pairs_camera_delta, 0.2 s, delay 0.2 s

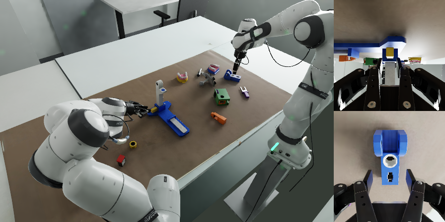R 473 -277 1410, 1 71 70, 45 -63 63, 58. L -111 -9 1149, 70 2 72, -59 -57 58, 30. Camera 868, 0 -71 -70

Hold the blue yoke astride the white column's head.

R: position x=+0 y=+3 z=+3 rotation rx=+0.0 ry=-0.5 rz=+0.2 grip=+1 | L: rotation rx=-0.1 ry=+0.1 rz=-0.1
